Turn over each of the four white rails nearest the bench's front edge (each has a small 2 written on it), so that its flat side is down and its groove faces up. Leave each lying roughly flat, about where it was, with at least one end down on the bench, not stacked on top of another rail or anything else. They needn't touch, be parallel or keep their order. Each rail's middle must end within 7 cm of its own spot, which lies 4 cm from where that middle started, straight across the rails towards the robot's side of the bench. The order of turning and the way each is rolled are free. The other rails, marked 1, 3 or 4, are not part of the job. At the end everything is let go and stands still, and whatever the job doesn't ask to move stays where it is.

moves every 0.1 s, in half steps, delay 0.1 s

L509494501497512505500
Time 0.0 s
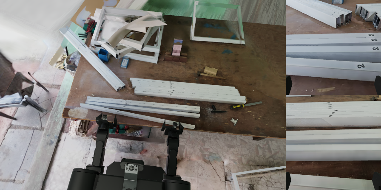C564 R564800345509535593599503490099e561799224 L449801358510536593599502489099e425798239

L517486503494524510500
L520474510491534518500
L534460517492542521500
L546452524495548520484
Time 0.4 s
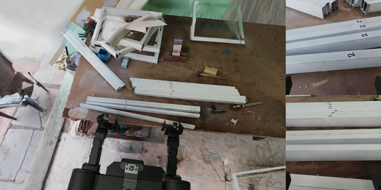C564 R564800345509535593599503490099e561799224 L453802356524547585595507470099e417796244

L551462520491552523485
L550478522489554526480
L549488523487552525488
L546502524484550526480
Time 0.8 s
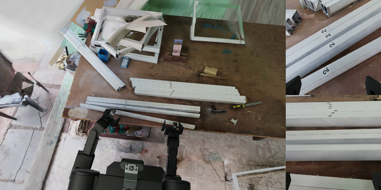C564 R564800345509535593599503490099e561799224 L465796358547559566574515435073e406790262

L549506523484550526487
L545512523484550526481
L542516523483550524487
L537524520481548526491
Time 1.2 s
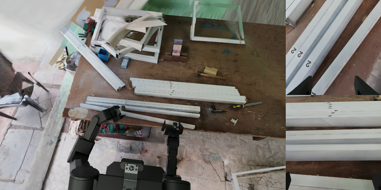C564 R564800345509535593599503490099e561799224 L478796360557573537539516409046e404780284

L532528520483548527500
L528532515483546524500
L529532513482542522500
L521530511484534518500
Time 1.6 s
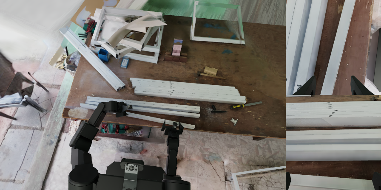C564 R564800345509535593599503490099e561799224 L484801361551585508501509400041e409768303

L514526508485526517500
L506518506490518513500
L503512507495512509500e515464533
L501506506498504503500e503474518
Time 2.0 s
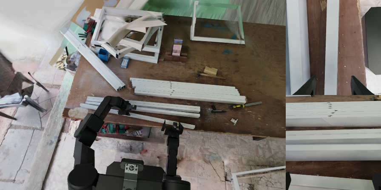C564 R564800345509535593599503490099e561799224 L488805362544590492482500402041e416761314

L493502507
L490500505
L491500504
L491500504
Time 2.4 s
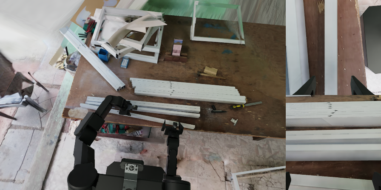C564 R564800345509535593599503490099e561799224 L489806361543590491480499402041e417759316

L494498506
L497498505
L498498503
hold
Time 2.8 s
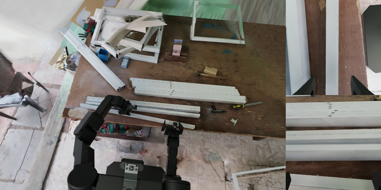C564 R564800345509535593599503490099e561799224 L488806362542590491480500402041e417758316

hold
L507514497
L515530495
L524538491
L533536488496502495500
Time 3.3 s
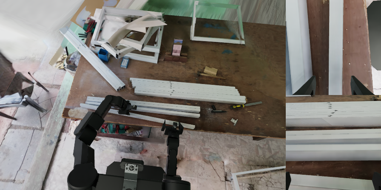C564 R564800345509535593599503490099e561799224 L487808364540592494481502402041e417758316

L528534485494502494500e518508502
L520530487495498497500e511502502
L510530492
L511522493
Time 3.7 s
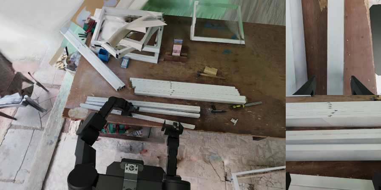C564 R564800345509535593599503490099e561799224 L491814362542591492481501402041e420760316

L514518492
L520518491
L521518489
L518518490
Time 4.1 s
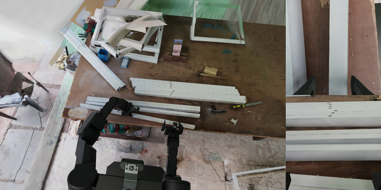C564 R564800345509535593599503490099e561799224 L492816363541591493481501402041e421760317

L515514491e509496505
L514508490e506494506
L506506490
L506498499
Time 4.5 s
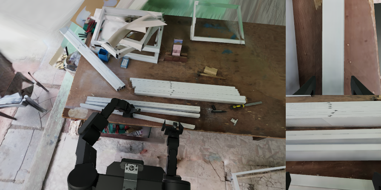C564 R564800345509535593599503490099e561799224 L493819361541591491480499402041e422760317

L506498499
L506498499
L504498500
L504498500
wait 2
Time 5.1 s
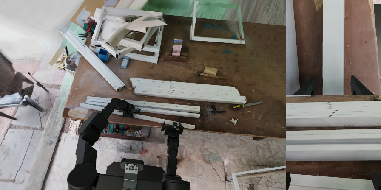C564 R564800345509535593599503490099e561799224 L494819361541591491480500402041e422760317

hold
L500500500500500500460
L500500500500500500460
L500500500500502500475
L500500500500500500482
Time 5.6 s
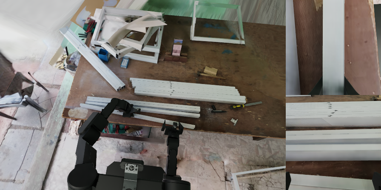C564 R564800345509535593599503490099e561799224 L494819361541591491480499402019e422760317

L502500501500500500482
L501500498500500500482
R500482500496494500500 L501482498
R498462499494488499500 L502466497
R501424503497480498500 L506456499521502496490
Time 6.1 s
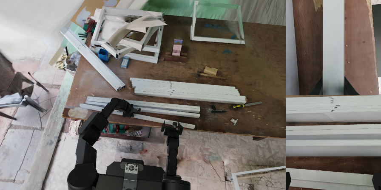C564 R562801344506539592600504492099e562799224 L494818361541591490481497402019e422760316

R505404508493476496500 L506446501540502492490
R506388509494474491500 L511432486556504485490
R498384508494470494500 L518434471563506485490
R494384506493466493500 L528426458564510483490
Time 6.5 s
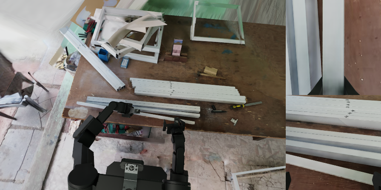C564 R560786344487549586599504512099e574796232 L493810364541589519483528405019e414763311

R495388509489464491500 L532418463565508482490
R490394508488464493492 L530420460565506482490
R483400508487462494492 L523424458566506484490
R472416507485460493491e593414590 L526432450562508487490
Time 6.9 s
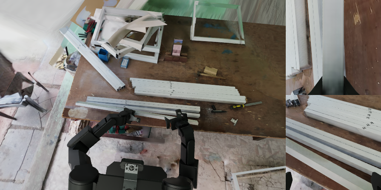C564 R556765344465559573592506539093e590787250 L496797361548566558486571431019e405771299

R475426510484462492495e593402586 L530446441559508487490
R482446506480464487492 L530450441558508486490
R473448509481464493495 L526452443557506488490
R468460506479462492492e572372563 L523454448557504488490
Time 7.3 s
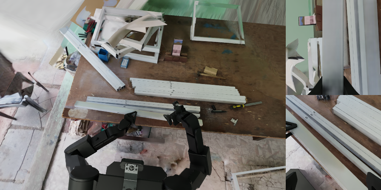C564 R550751344450567555579509561083e604771265 L499786356552533579491594467019e402775290

R480466509479466489495e563368558 L524458449557504488490
R479476511477466491492 L521462454557504488490
R470480510478464494495 L518474464554502489490
R469488509475464494492e509392557 L518478471555500491490
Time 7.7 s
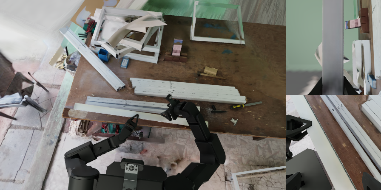C564 R540742343438576523554519582072e614745280 L503773346555483582499598521019e403779284

R469490509479464492494e499386558 L517478476553500490490
R477500511479468489495 L514472481554500489490e536520499
R476508509476468493500 L513470487556498490490e541518506
R471510508478468494500e467406553 L506466499552494488490
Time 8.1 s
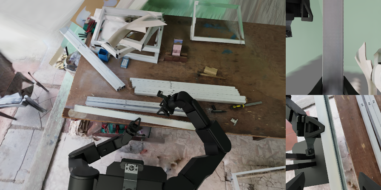C564 R532740342439579492528531591064e613725291 L507766339554446564506579561019e408782285

R467512508481470493500e456406555 L499464509550494488490
R470516507487480494500 L497458517543496491490
R471524505490490494500 L498460518536496492490
R473526495494494499500e477482521 L497468512526496492490
